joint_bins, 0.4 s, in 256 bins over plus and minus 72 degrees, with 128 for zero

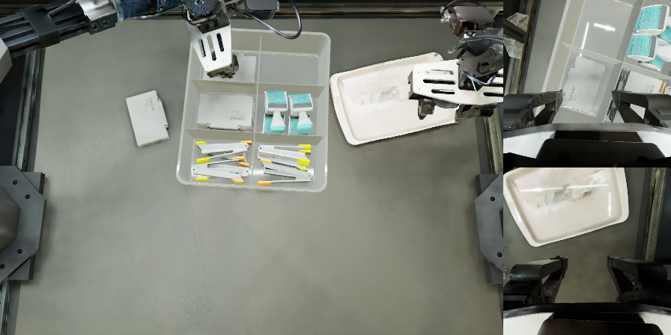R joints -42 -18 39 -2 68 53, 163 -286 127, 0 -1 -100, -6 -100 1, 49. L joints 37 23 -3 -7 57 29, 291 61 81, 4 -24 -97, -97 -24 2, 64. Camera -120 -1 850, 26 2 -97, 1 -100 -1

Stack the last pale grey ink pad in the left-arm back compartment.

128 128 128 128 128 128 196 128 114 148 140 131 57 255
